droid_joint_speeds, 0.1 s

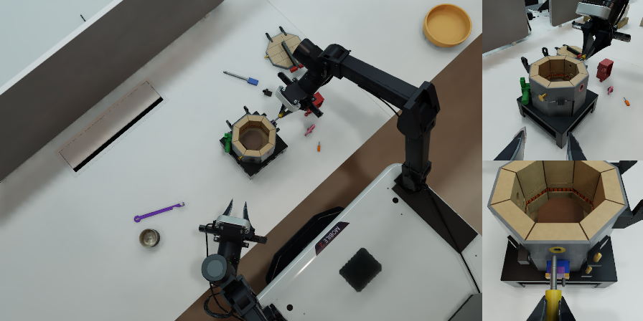R joints 6 114 98 -62 -49 -78, 407 -135 139, 3 76 -65, 100 -4 0, 11. L joints -5 54 32 6 48 15, 291 154 223, 58 -79 -20, -81 -59 -2, 33. Camera 204 200 1200, 17 -13 -98, -69 -73 -2

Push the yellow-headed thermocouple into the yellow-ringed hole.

[0.01, -0.01, 0.00, 0.01, 0.00, 0.02, 1.00, 0.00, 0.00, 0.00, 0.00, 0.00, 0.00, 0.62]
